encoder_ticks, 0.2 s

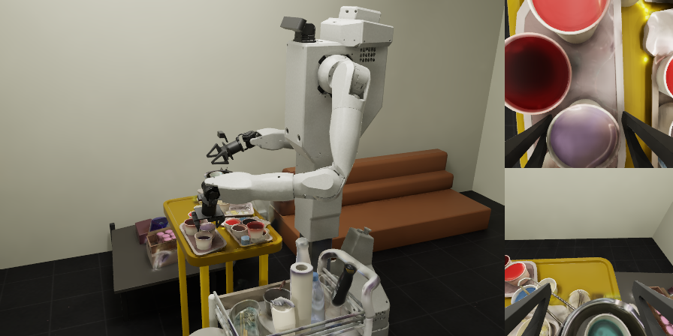R joints 32 -4 -4 127 -5 -26 0, 441 -249 226, 93 0 -36, 0 -100 0, 89. L joints 22 27 -39 -81 -31 26 73, 555 108 58, 1 -34 -94, -100 -3 0, 78. Camera 942 1774 937, -31 -89 -34, -94 33 0
2412,2007,2008,3492,1993,1747,2044,89,2302,2351,1604,1126,1696,2343,2878,78

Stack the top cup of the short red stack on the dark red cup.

2412,2007,2008,3492,1993,1747,2044,90,2300,2352,1604,1121,1694,2347,2877,79
